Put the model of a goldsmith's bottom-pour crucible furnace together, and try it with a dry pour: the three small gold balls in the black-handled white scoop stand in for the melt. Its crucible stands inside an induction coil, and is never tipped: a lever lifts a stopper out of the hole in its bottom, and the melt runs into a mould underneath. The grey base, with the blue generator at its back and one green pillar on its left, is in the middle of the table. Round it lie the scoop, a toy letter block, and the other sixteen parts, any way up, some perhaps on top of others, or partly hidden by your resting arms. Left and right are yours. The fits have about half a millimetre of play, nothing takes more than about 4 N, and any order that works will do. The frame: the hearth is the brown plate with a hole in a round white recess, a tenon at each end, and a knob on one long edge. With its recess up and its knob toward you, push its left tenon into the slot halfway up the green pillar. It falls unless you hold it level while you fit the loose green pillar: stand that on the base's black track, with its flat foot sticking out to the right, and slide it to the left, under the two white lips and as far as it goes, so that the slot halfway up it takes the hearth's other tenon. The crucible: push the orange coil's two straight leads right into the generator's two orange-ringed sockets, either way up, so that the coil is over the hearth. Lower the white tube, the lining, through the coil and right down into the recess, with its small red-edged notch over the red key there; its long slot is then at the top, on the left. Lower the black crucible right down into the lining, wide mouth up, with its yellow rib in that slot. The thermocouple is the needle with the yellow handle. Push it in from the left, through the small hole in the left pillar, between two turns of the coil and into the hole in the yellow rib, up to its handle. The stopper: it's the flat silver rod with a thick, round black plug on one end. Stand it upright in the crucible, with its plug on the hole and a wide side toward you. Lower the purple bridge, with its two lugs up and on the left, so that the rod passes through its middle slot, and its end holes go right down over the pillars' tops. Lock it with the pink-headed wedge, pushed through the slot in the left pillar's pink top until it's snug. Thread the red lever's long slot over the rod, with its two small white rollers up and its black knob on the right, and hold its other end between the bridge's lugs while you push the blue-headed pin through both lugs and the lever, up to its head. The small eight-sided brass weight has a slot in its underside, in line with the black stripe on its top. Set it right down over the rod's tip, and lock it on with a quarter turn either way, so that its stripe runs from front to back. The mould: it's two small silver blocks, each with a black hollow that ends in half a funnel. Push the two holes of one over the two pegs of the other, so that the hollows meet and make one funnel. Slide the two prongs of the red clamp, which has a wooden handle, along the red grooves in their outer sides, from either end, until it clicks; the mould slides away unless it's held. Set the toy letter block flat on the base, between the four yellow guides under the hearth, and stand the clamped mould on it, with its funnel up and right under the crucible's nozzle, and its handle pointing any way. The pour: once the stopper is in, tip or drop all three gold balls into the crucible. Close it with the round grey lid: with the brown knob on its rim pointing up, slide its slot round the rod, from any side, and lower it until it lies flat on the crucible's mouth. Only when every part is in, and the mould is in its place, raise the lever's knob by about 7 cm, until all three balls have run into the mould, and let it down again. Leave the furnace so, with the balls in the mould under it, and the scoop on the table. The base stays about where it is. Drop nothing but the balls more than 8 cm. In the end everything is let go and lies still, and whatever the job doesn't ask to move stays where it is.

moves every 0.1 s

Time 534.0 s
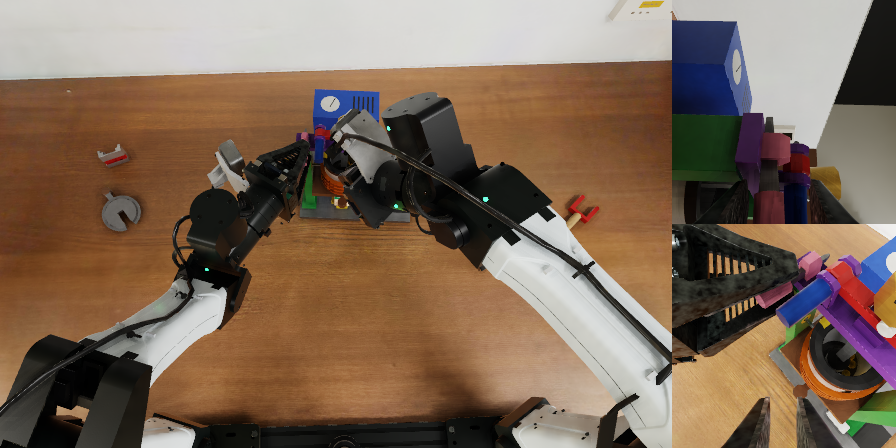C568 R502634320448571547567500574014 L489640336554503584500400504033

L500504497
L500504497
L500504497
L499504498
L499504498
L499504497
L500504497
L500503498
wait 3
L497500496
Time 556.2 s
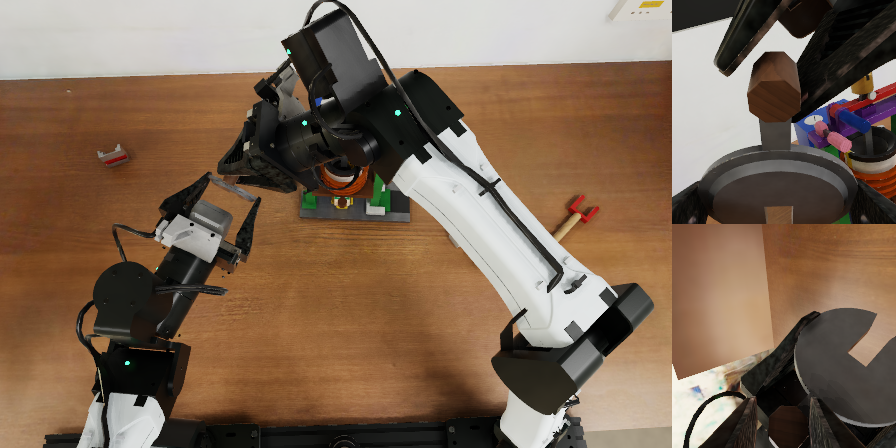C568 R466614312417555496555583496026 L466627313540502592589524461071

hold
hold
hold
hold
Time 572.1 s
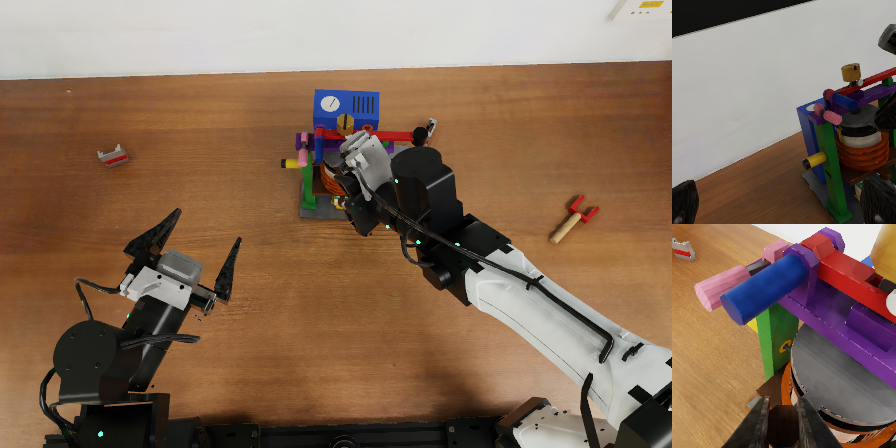C568 R500647328441549564573500568014 L459626299538501593590524463082

R501502497
R501501497
R501500497
R501500498
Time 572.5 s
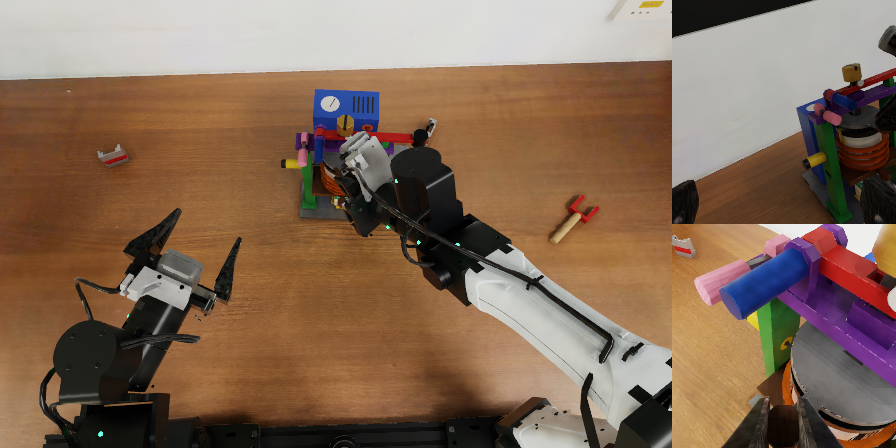C568 R501647327441550563573500568014 L459626299538501593590524463082

R501499498
R501499498
R501499498
R501498499
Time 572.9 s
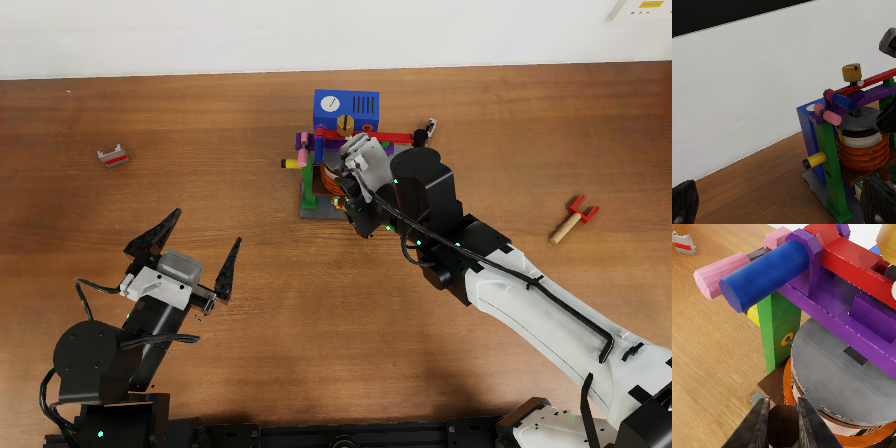C568 R501648327441551563573500569014 L459626299538501593590524463082

R500497499
R500496500
R500496500
R500496500
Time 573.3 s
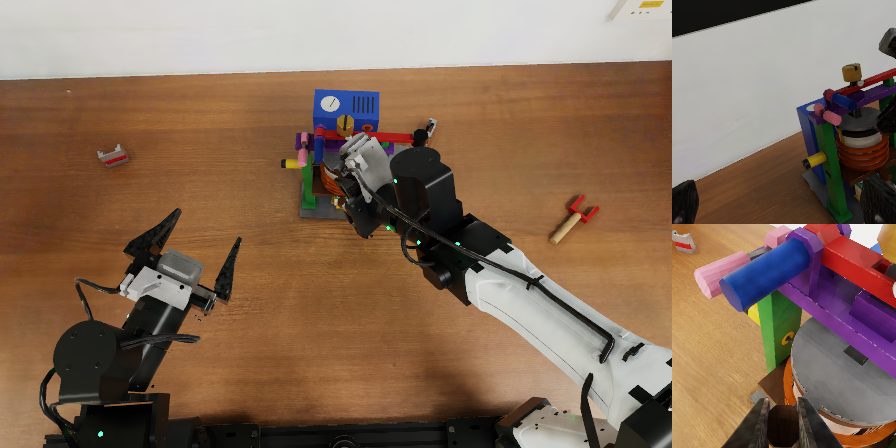C568 R501648327441551562573500569014 L459626299538501593590524463082

R501497500
R501497500
R500497500
R501509499499500499490
R502519498497500498490
R502526497496500497490
R502526496496500497490
R502530496495500497490
R503533496495501497490
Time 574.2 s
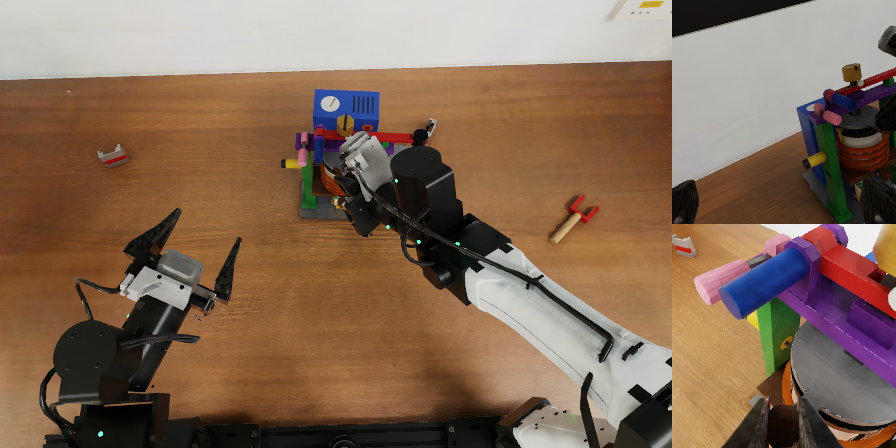C568 R501647327441550563573500569014 L459627299538501593590524463082

R502521498497500498490
R501509499499500499490
R500509499
R501509499
R500509499
R500509499
R500509499
R500509499
R501509499
R500509499
R501509499
R501509499
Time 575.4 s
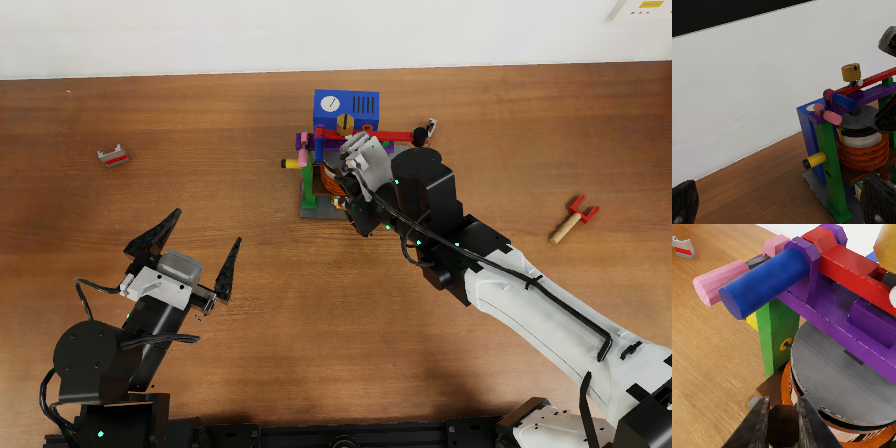C568 R501647328440549563573500569014 L459627299538501593590524463082

R501509499
R501509499
R500508499
R500507499
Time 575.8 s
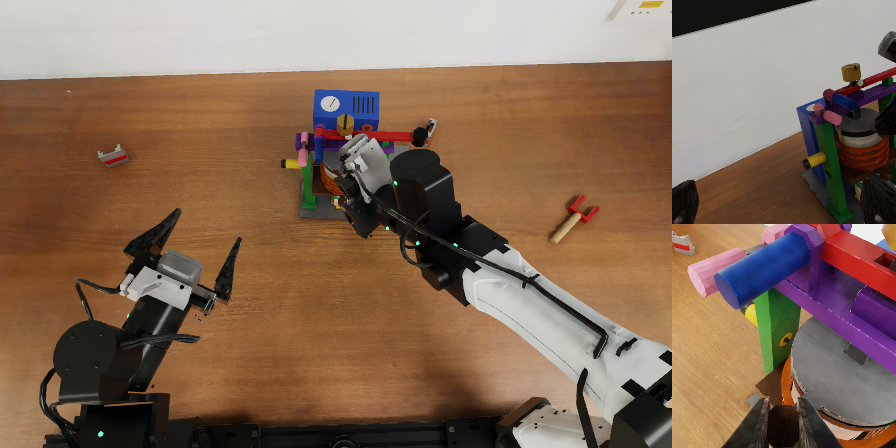C568 R501649328441550563573500569014 L459627299538501593590524463082

R501503499
R501502499
R500502499
R501502499
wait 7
R500500500
hold
R500499500500500500514
R500499500500500500512
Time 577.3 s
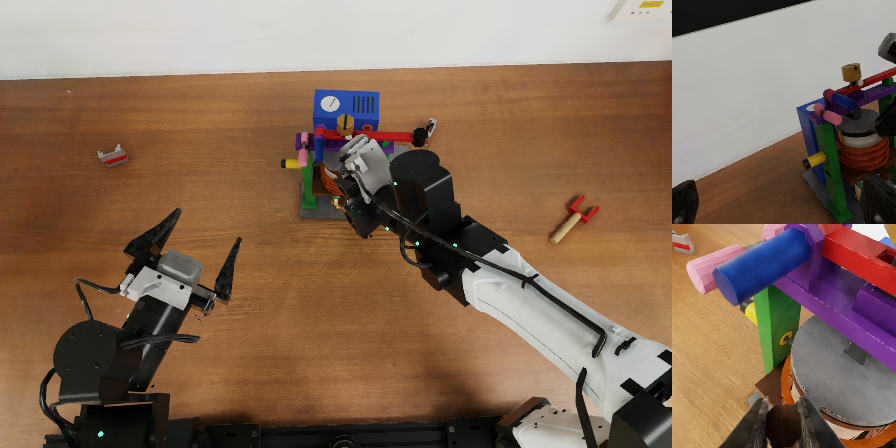C568 R501650327441551563573500569021 L459627299538501593590524463082

R500499501500500500509
R499495502
R499493503
R499493503
R498493503
R498493503
R499493503
R499493503
R498493503
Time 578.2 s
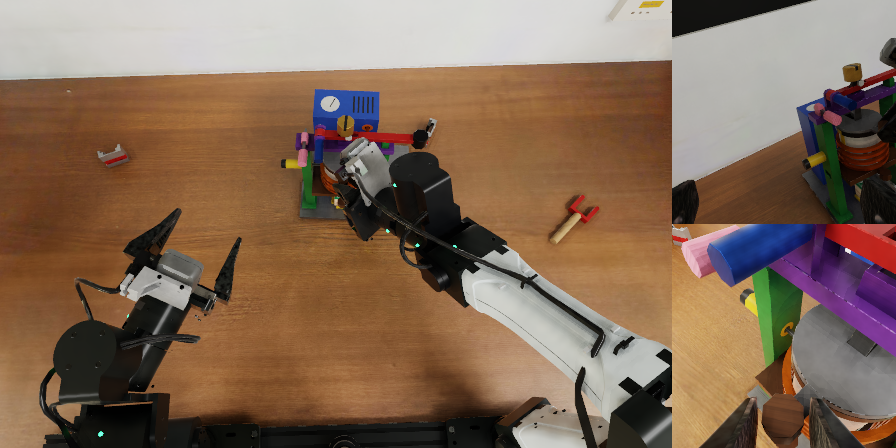C568 R501650327441551562573500569026 L459627299538501593590524463082

R498494502
R499495502
R499497501
R500497501
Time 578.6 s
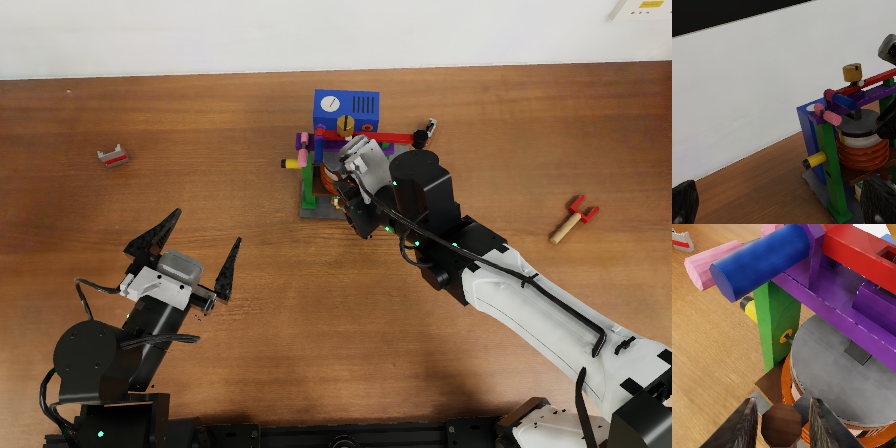C568 R501649328441550563573500569026 L459627299538501593590524463082

hold
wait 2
R502498498
R504497495
R511490487
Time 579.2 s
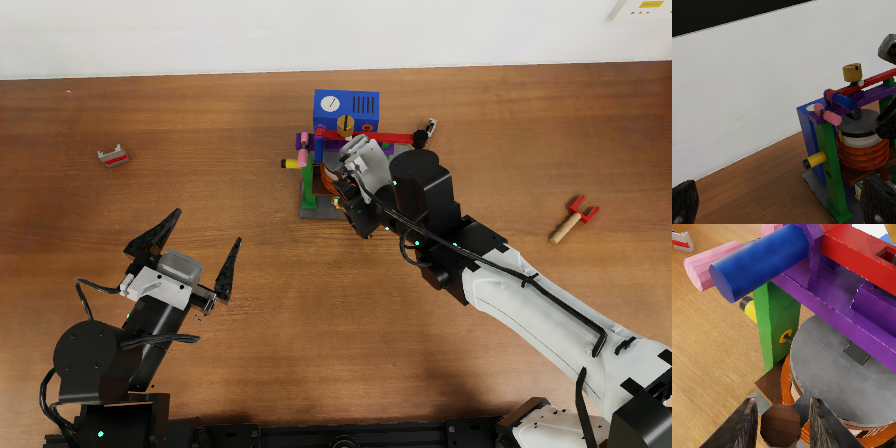C568 R501650327441551562573500569026 L459627299538501593590524463082

R518483480
R521465476502500506500
R521457474502499511500
R518452473499497516521
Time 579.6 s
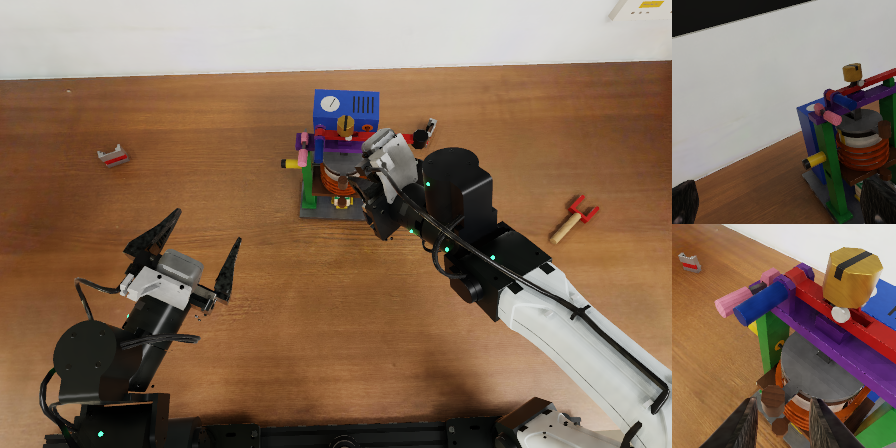C568 R507636323439545565573502568031 L459627299538501593590524463082

R515450473497496519521
R511445471496494522510
R509437469498493523500
R509430464499492523500
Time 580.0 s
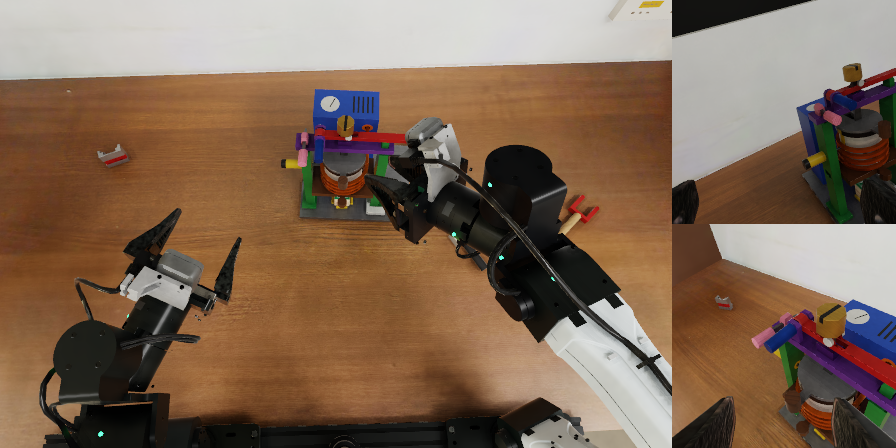C568 R513620316430534563570517569046 L459627299538501593590524463082

R509430460500491523500
R512443466498493518500
R515458474495495514500
R521481493491501507500
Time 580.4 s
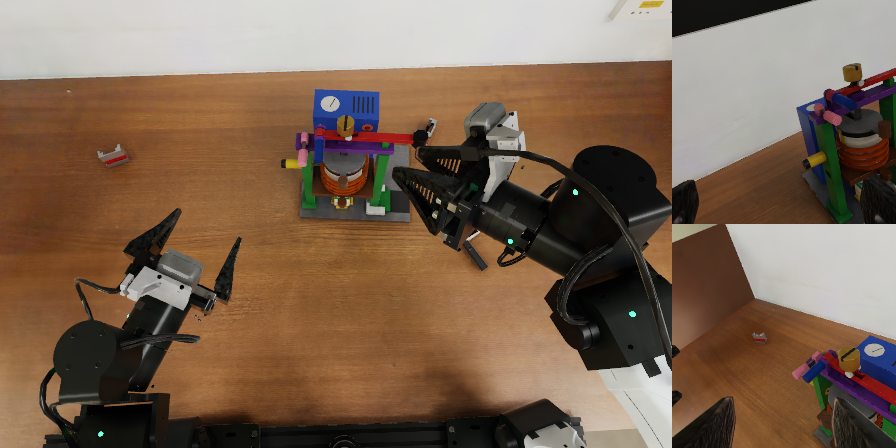C568 R519602309424523560564529571046 L459627299538501593590524463082

R525497508488506502500
R521503512490506500500
R522508517491508498500
R526511518490509497500
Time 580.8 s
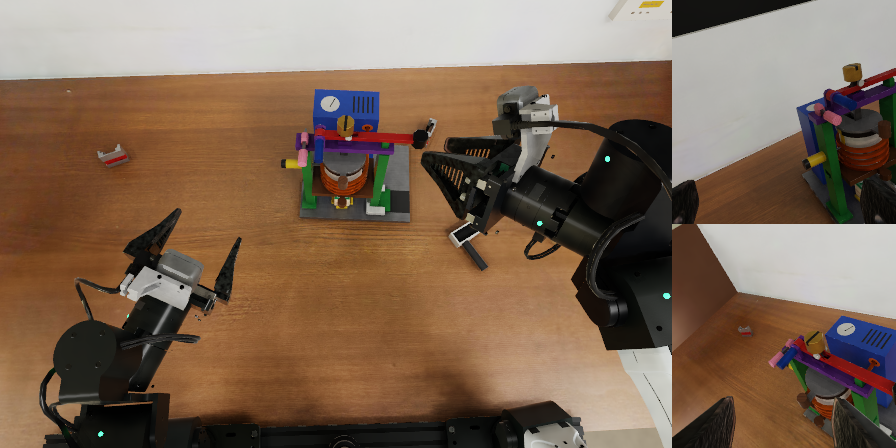C568 R528604314430532564571537560046 L459627299538501593590524463082

R527510518491509497500
R530510518491510496500
R533511516490510496500
R531510515491509496500
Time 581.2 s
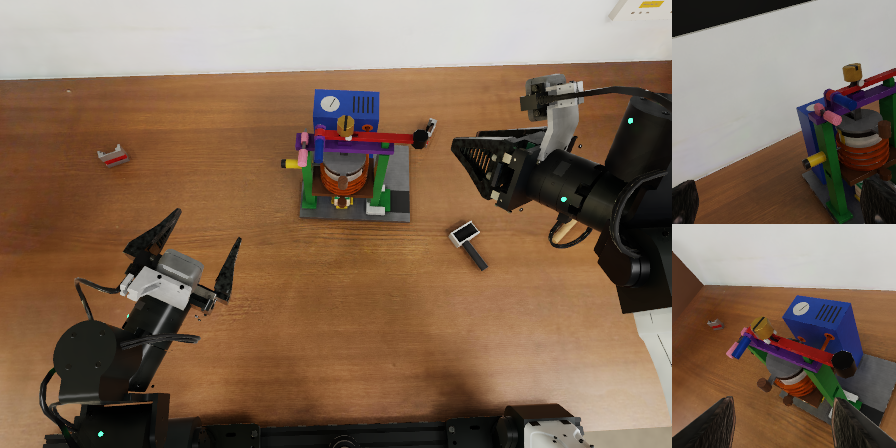C568 R539608320439543567579542545046 L459627299538501593590524463082

R533510514491509496500
R535511512491510496500
R534510511492509496500
R536511508491509497500
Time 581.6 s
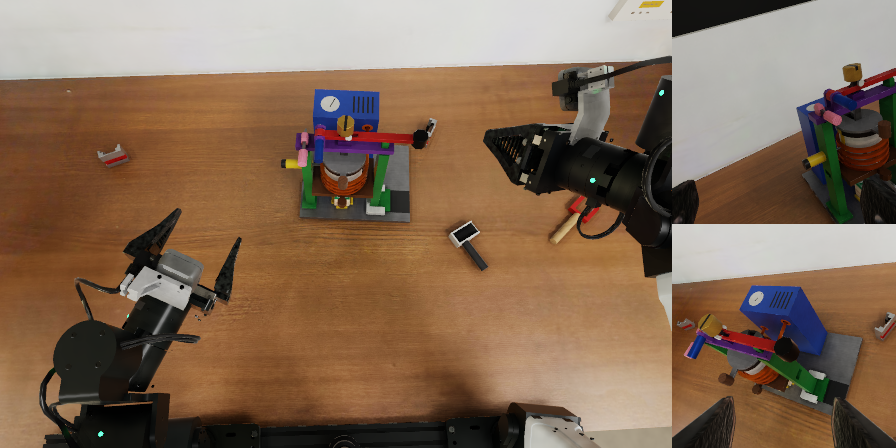C568 R550612324448554567585544530046 L459627299538501593590524463082

R538512506489510497500
R535511505490509497500
R536511503490509497500
R539512501490510498500
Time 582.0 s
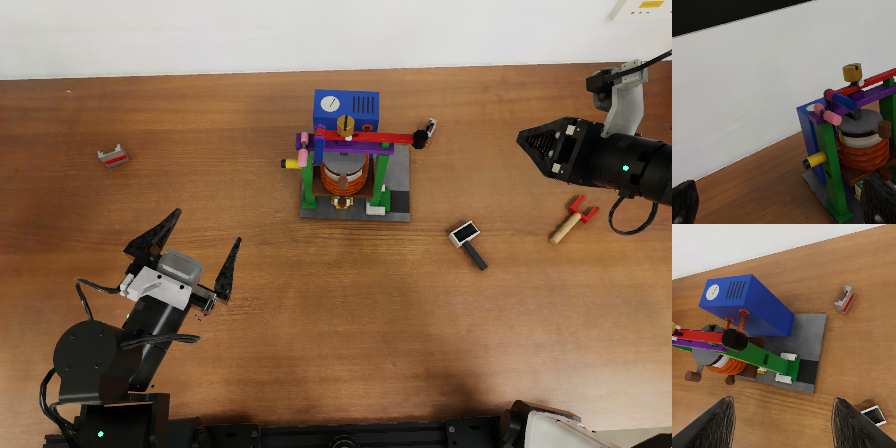C568 R561615325455563564587547515046 L459627299538501593590524463082

R537511500490509498500
R537512498490509499500
R538512495489509500500
R535511494490508500500
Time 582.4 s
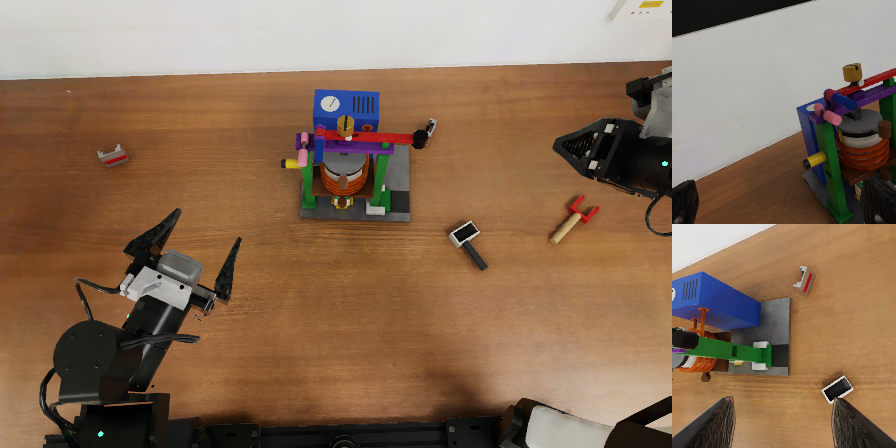C568 R576620324463572559587549495046 L459627299538501593590524463082

R535510492489508500500
R536510489488509501500
R534509490490508501500
R534511488489508502500
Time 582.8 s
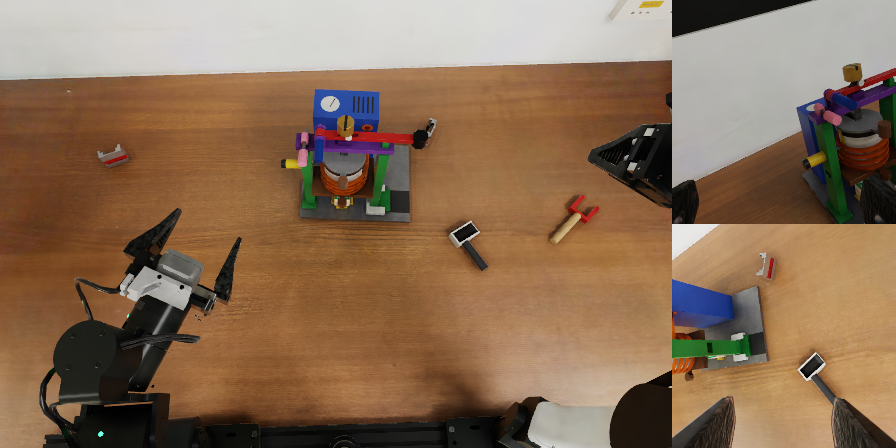C568 R587622320467579552584550479046 L459627299538501593590524463082

R534512485488509503500
R528510488490507502500
R521516503491504499500
R514523517490502496500
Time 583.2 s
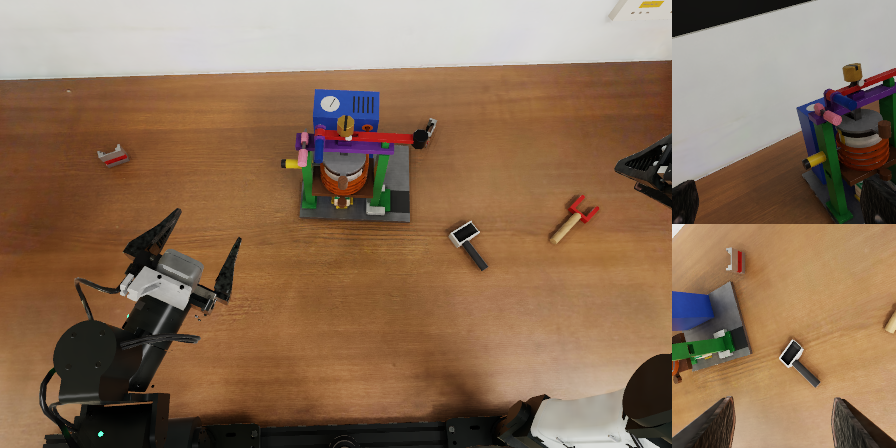C568 R597626318469583546581548466046 L459627299538501593590524463082

R506529527489501494500
R499532532490500493500
R494529534492500492500
R496520522494501494500
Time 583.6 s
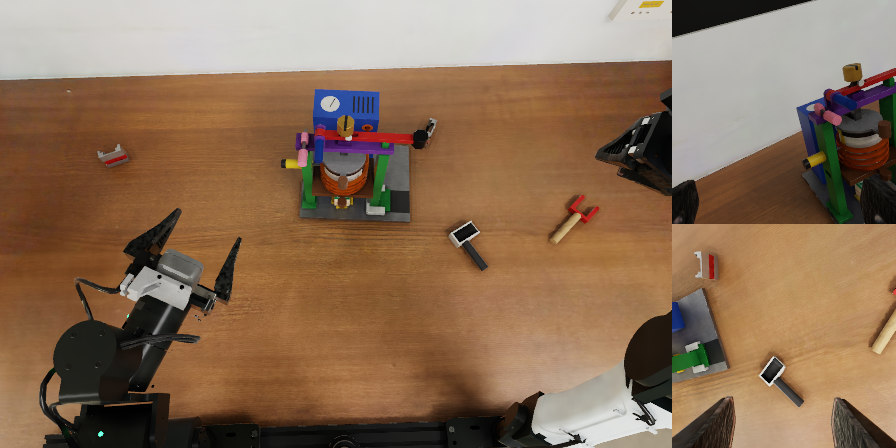C568 R597635328474589538585540465046 L459627299538501593590524463082

R494519522494502493500
R492521526495502492500
R487525533495501491500
R490522522495502494500
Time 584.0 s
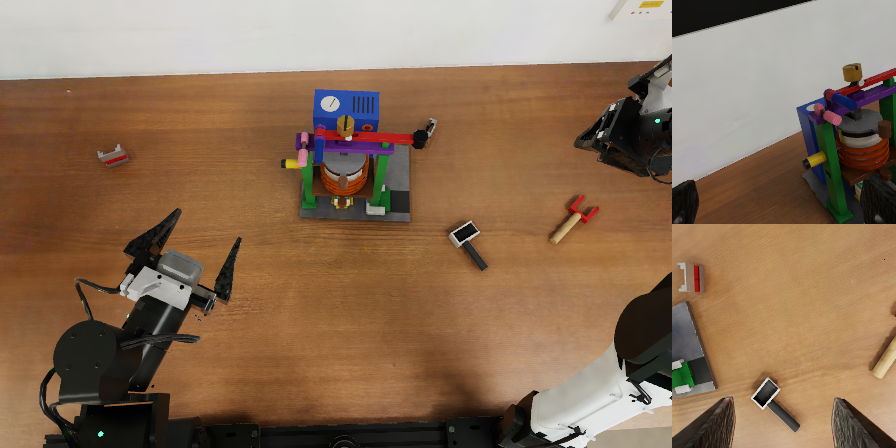C568 R594641337481592535588532464046 L459627299538501593590524463082

R490522522495503494500
R489521525497503493500
R483525532497502492500
R485522521496502494500
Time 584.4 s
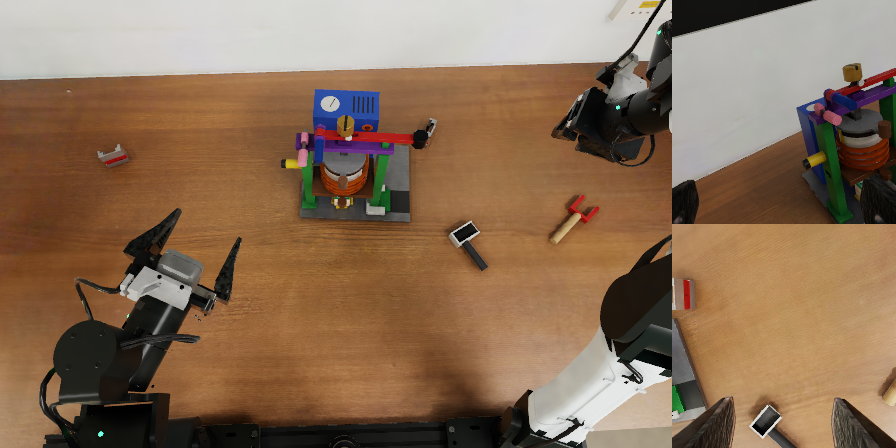C568 R590647346487593533590526464046 L459627299538501593590524463082

R485522520497503493500
R485521523499504492500
R479524529499503491500
R483522519497503494500
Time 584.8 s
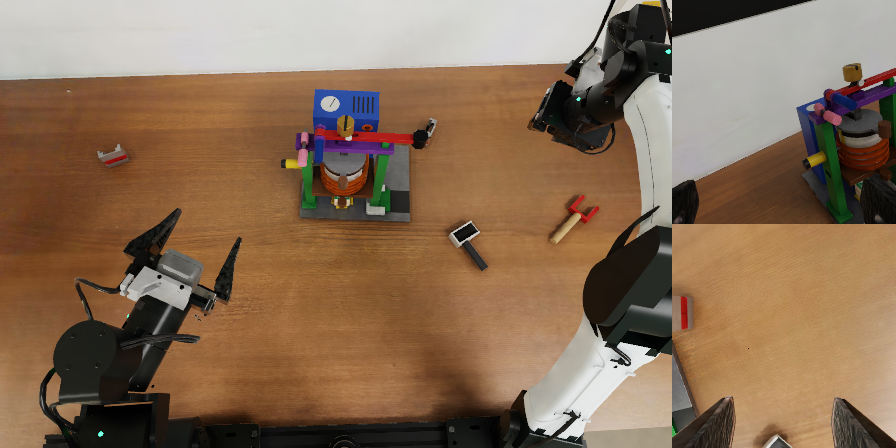C568 R585653354493594533591520464046 L459627299538501593590524463082

R482522518498503493500
R481520521500504492500
R475523526501503491500
R479520518499503494500
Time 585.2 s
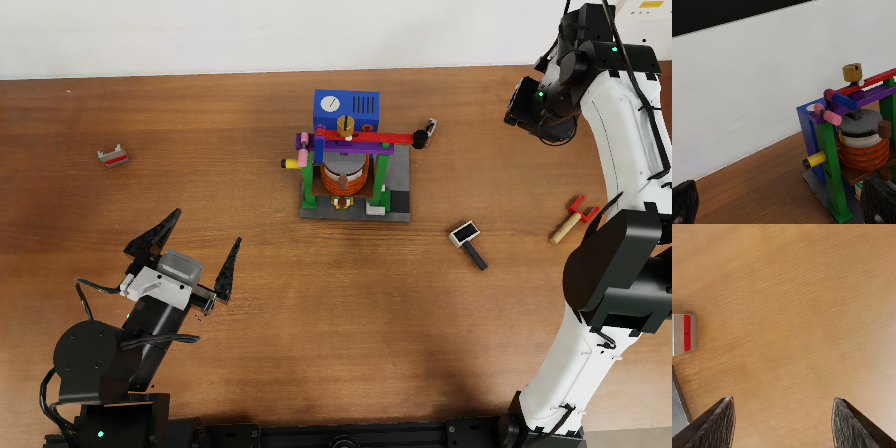C568 R578659361499594534592514464046 L459627299538501593590524463082

R479522516499503494500
R478520519501504493500
R473522523502504491500
R476519515501503493500
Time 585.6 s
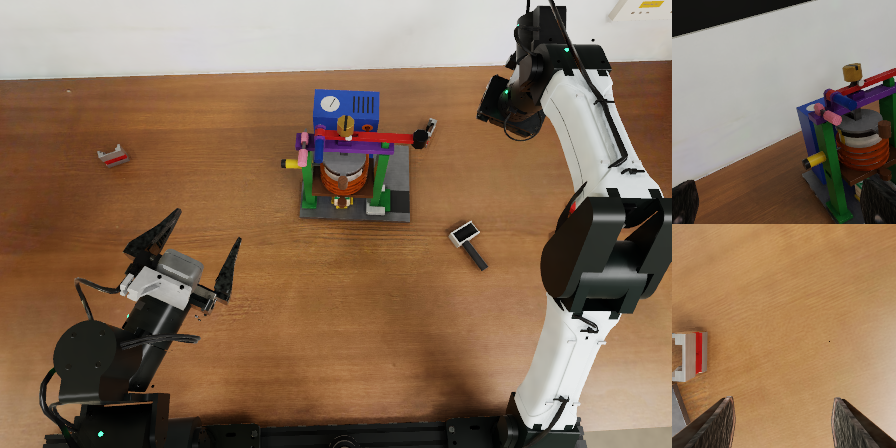C568 R571665367505593536592509463046 L459627299538501593590524463082

R476521513501503493500
R476520514503504493500
R471524517503504492500
R475521511501503494500
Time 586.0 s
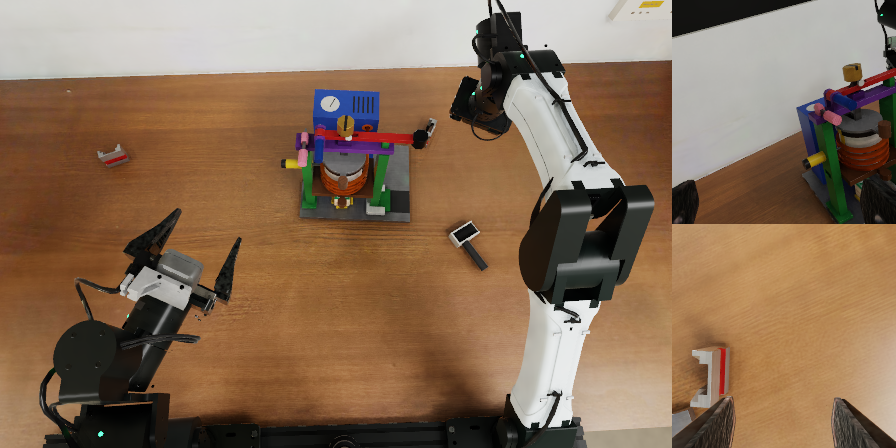C568 R562671372510592539593506463046 L459627299538501593590524463082

R475520509502503494500
R479515509504504494500
R480514509504504494500
R479517506502504495500
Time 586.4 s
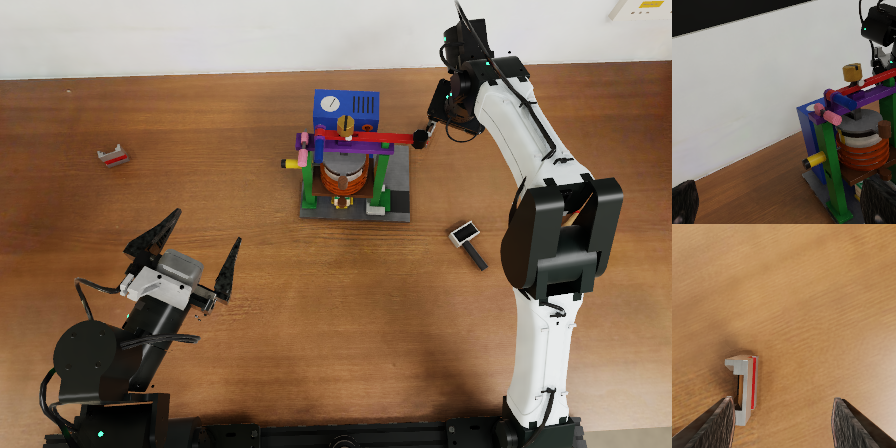C568 R556674375514590542593504462046 L459627299538501593590524463082

R481516505501503496500
R487512504501503496500
R489509504502503496500
R490507503502503496500
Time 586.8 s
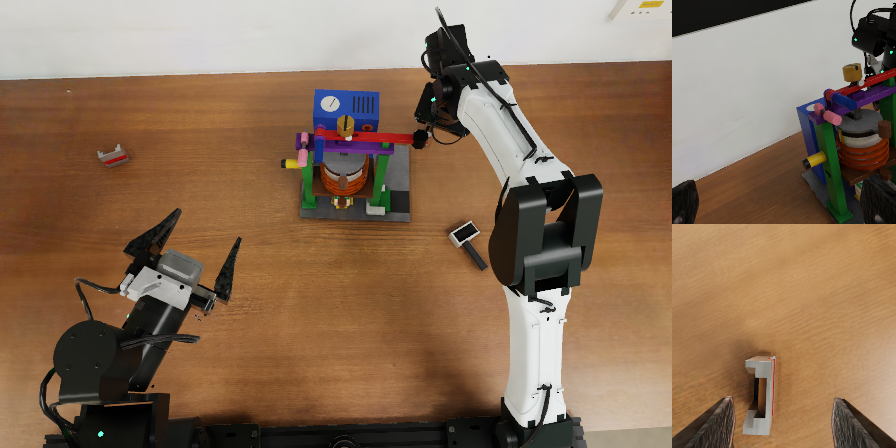C568 R552677377516589543592502461046 L459627299538501593590524463082

R489508503502502497500
R488509502502502497500
R488510502502502497500
R489511501501502497500
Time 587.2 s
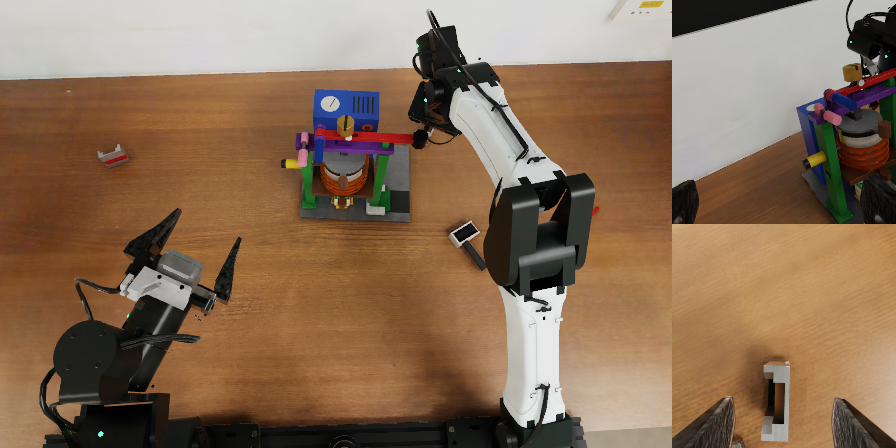C568 R550678378517588545592502461046 L459627299538501593590524463082

R491511499500502497500
R494510499500502497500
R495506499
R496505499
